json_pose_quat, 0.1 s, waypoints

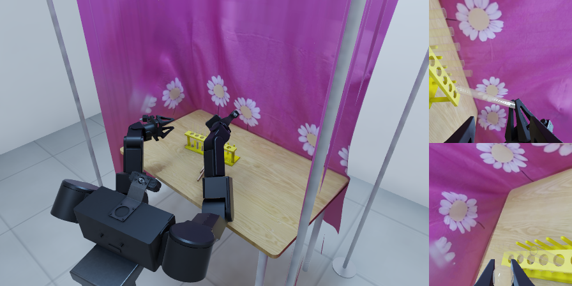R 776 46 252, 83 51 -23, 17 -62 -76, 12. L 686 230 240, 86 -51 -5, -1 -11 99, 43. Base. Camera -303 -484 958, 74 37 -56, 45 -89 0
{"right": {"position": [0.776, 0.046, 0.252], "rotation": [0.412, -0.774, 0.135, -0.462], "gripper": 0.012}, "left": {"position": [0.686, 0.230, 0.240], "rotation": [0.581, 0.646, 0.328, 0.371], "gripper": 0.043}, "base": [0.000, 0.000, 0.000]}

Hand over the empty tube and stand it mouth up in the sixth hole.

{"right": {"position": [0.775, 0.051, 0.248], "rotation": [0.490, -0.728, 0.209, -0.432], "gripper": 0.005}, "left": {"position": [0.692, 0.229, 0.237], "rotation": [0.604, 0.627, 0.340, 0.356], "gripper": 0.044}, "base": [0.000, 0.000, -0.002]}
